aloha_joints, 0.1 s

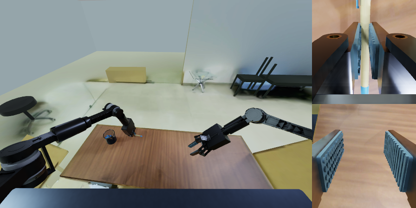R joints -16 18 -104 115 61 -70, 419 -206 222, 0 57 -82, 100 0 -1, 40. L joints 20 79 -40 103 -58 72, 645 194 48, 24 -9 -97, 94 -24 26, 7. Torso joints 324. Base. Camera 106 -1 820, 78 1 -63, 0 -100 -1
[0.347, 1.381, -0.700, 1.800, -1.014, 1.264, 0.08, -0.276, 0.312, -1.808, 2.010, 1.063, -1.218, 0.47, 0.324, 0.000, 0.000, 0.000]

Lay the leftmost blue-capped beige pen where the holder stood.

[0.348, 1.383, -0.697, 1.800, -1.012, 1.266, 0.07, -0.276, 0.312, -1.808, 2.010, 1.063, -1.218, 0.51, 0.324, 0.000, 0.000, 0.000]
